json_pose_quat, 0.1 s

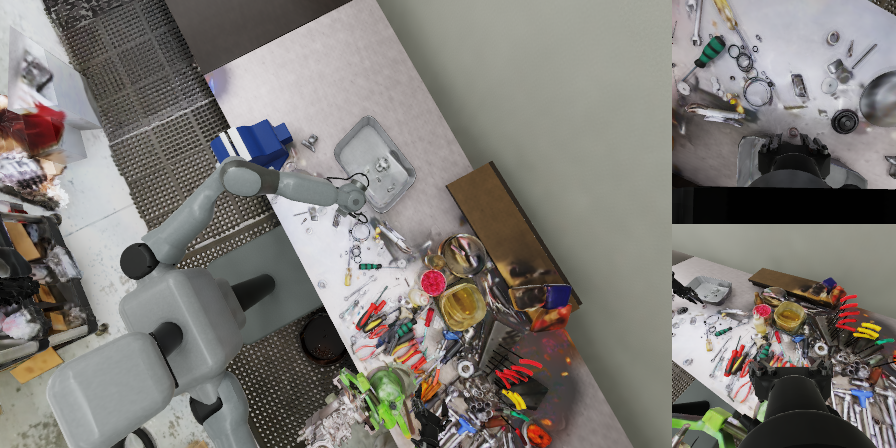R 538 -578 260, 51 26 -82, 48 -88 2, 89. L 651 132 48, 15 3 -99, -47 88 -5, 43. Camera 482 -3 1325, 4 6 -100, 88 -47 0
{"right": {"position": [0.538, -0.578, 0.260], "rotation": [0.066, -0.925, -0.238, -0.290], "gripper": 0.089}, "left": {"position": [0.651, 0.132, 0.048], "rotation": [0.079, -0.244, 0.967, -0.004], "gripper": 0.043}}

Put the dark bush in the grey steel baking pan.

{"left": {"position": [0.650, 0.139, 0.044], "rotation": [0.096, -0.151, 0.984, 0.008], "gripper": 0.044}}
